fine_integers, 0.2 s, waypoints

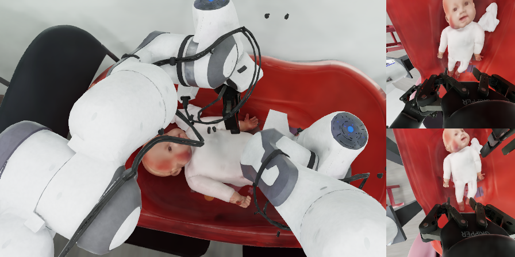R 395 -206 240, 5 19 -98, 96 -28 -1, 61. L 516 -101 239, -32 -23 -92, 95 -3 -32, 77. Camera 69 -38 1352, 35 3 -94, 9 -100 0
39532,-20609,23983,-24049,-18087,-2284,6146,51572,-10112,23912,-21283,-21355,6065,7654

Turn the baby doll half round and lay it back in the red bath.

39464,-20415,23857,-24052,-18111,-2288,6153,52007,-10261,23620,-21254,-21443,6002,7639
